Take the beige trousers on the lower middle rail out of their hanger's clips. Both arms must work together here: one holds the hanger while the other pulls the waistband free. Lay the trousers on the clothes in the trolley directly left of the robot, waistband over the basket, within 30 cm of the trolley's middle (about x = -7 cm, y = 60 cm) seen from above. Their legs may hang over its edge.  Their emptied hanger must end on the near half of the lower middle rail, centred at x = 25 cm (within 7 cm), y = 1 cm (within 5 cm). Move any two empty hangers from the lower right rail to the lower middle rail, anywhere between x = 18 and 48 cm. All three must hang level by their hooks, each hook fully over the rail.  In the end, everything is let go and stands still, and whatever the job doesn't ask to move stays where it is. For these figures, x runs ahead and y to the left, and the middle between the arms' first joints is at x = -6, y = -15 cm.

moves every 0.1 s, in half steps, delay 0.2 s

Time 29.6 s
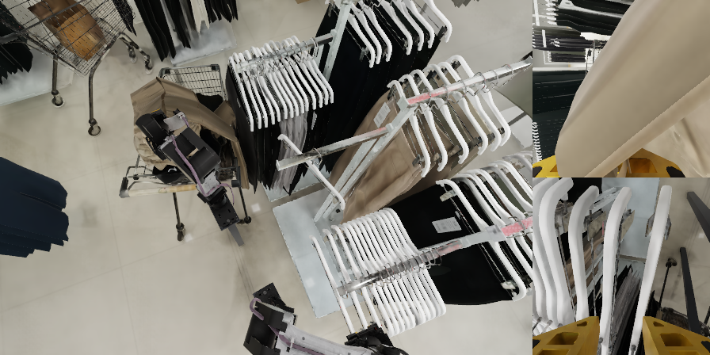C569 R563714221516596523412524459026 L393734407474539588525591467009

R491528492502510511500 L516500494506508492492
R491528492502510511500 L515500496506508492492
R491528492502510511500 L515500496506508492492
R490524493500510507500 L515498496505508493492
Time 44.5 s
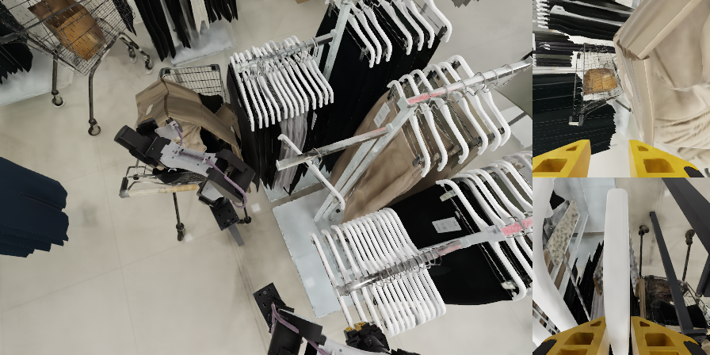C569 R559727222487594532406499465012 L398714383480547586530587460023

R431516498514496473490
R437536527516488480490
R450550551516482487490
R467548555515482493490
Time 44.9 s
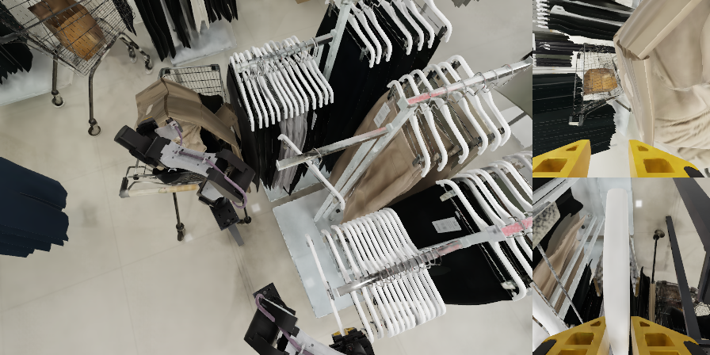C569 R551726219501594534406512469012 L398714383480547586530587460023

R463546560515484496490
R459546566515484496490
R454544566516486499490
R449532567514488500490
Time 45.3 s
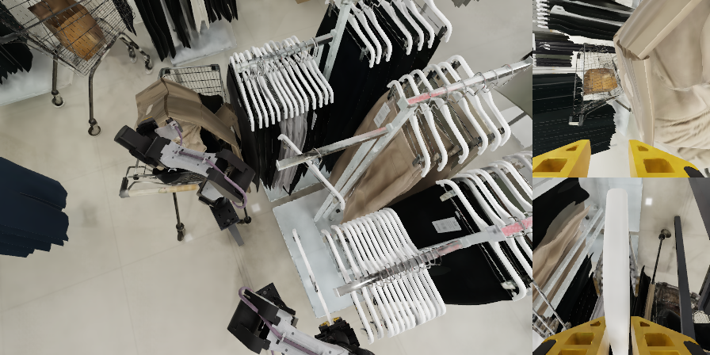C569 R545733226505592538409521463012 L398714383480547586530587460023

R442522569514490500490
R448516561514492500490
R445506559515494503490
R435500562517494507490
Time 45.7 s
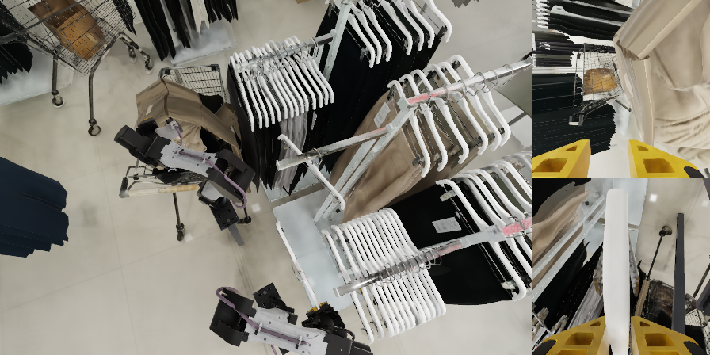C569 R537736236508591541415528456012 L398714383480547586530587460023

R445500552515496510490
R455502544512500511490
R459502542511500512490
R459504542511502512490
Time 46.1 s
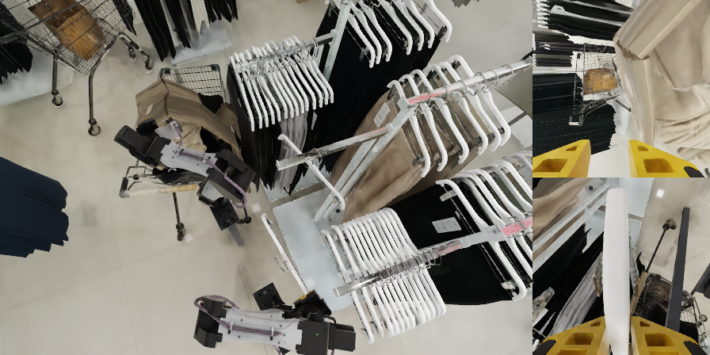C569 R529734244509589546419533452012 L398714383480547586530587460023

R464506538510504514490
R473510532506506516490
R475512529505506518490
R479514527502506518490
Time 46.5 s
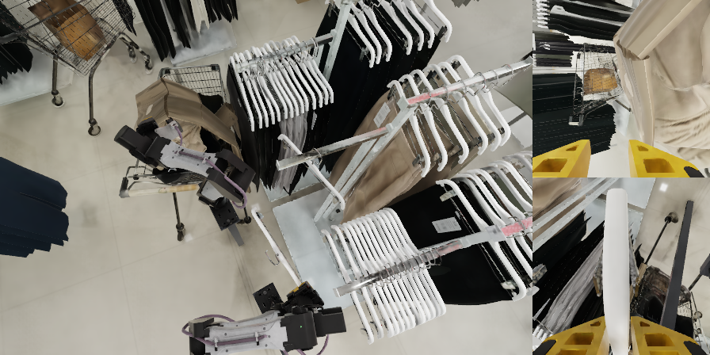C569 R524732250507587549422536449012 L398714383480547586530587460023

R481516524499508516490
R484518523496508517490
R487520523493508517490
R491522528490506518490
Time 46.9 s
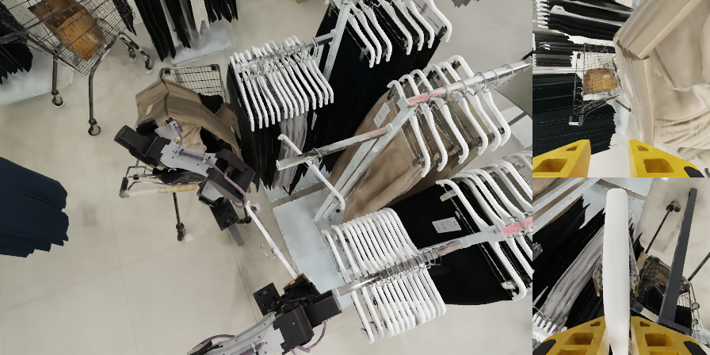C569 R521731255504585553423536447012 L398714383480547586530587460023

R492524533487504518490
R493526546485502521490
R495526557484502520490
R495524570484500520490
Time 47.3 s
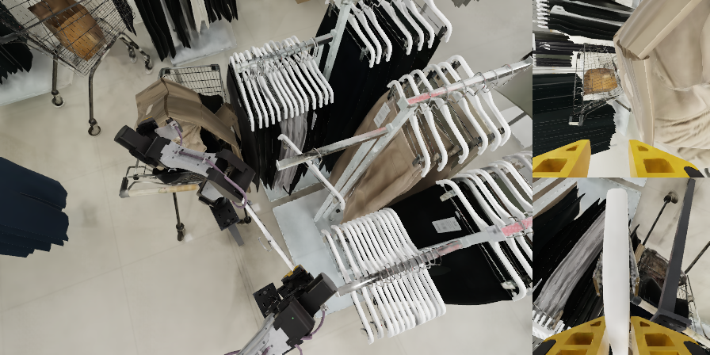C569 R519730261499584554424534445012 L398714383480547586530587460023

R496516575485498519490
R502508553489502512490
R503500556492498509490
R500496566492494509490
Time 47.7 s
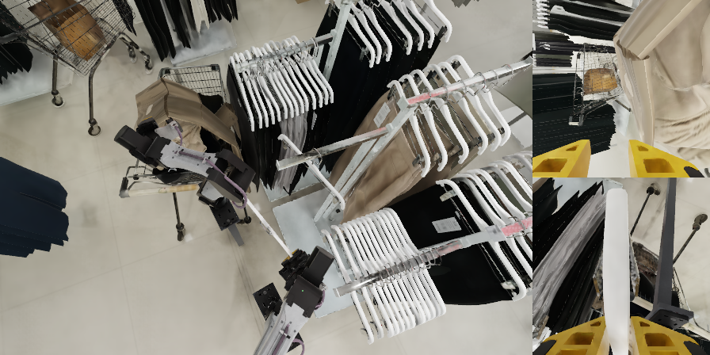C569 R518734273487587547424521439012 L398714383480547586530587460023

R504484583490490508490
R504486583486490510490
R506480575485492507490
R507472568485492504490
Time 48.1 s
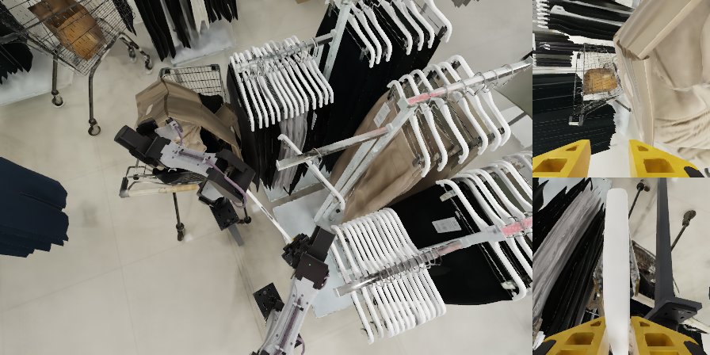C569 R518733283481589542425514435012 L398714383480547586530587460023

R507472561482492502490
R508474559483492500490
R513480555484494499490
R514482554482494497490
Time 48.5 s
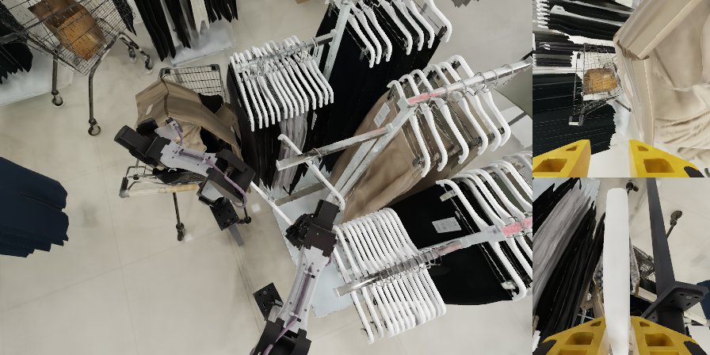C569 R519727294475591533428506431012 L398714383480547586530587460023

R528488554485498497490
R539494556487502498490
R557504552490506498490
R570512546494510498490
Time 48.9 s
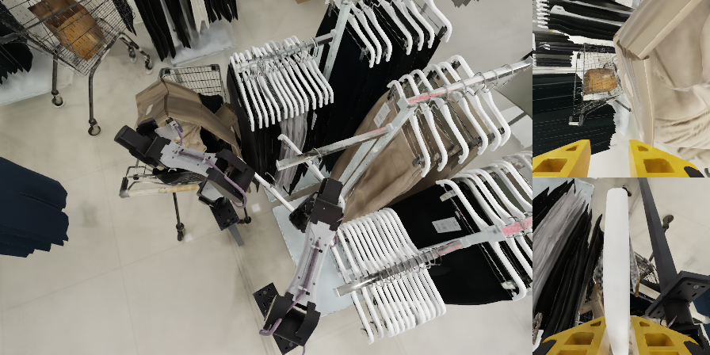C569 R522721305474593525430499428012 L398714383480547586530587460023

R584520541495512497490
R585526535494510498490
R581530534494508498490
R582534533494508498490
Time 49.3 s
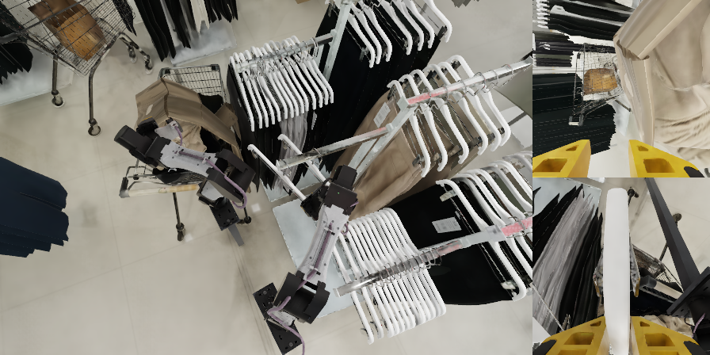C569 R532721313475594525426498433012 L398714383480547586530587460023

R554528520
R532526524
R513524534
R504526544
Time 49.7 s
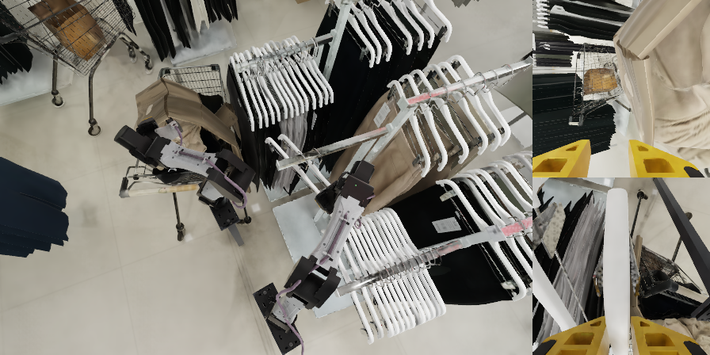C569 R543723318477594526422498437012 L398714383480547586530587460023

R495530543
R488528531
R492524519
R500520510
